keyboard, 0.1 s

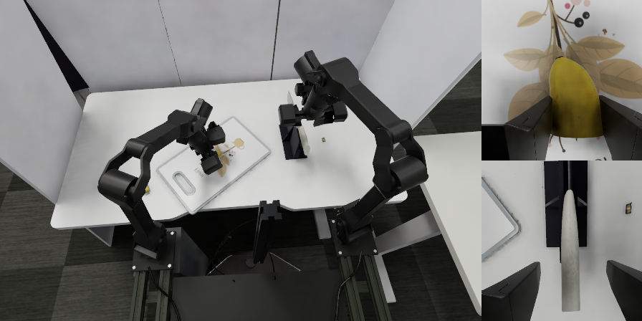R 190 647 479, -2 98 17, 100 0 9, 50. L -120 798 458, 24 97 10, 41 -1 -91, 31. Camera 840, -2 88 48, 100 2 0

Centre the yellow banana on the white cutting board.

L> f2 x1
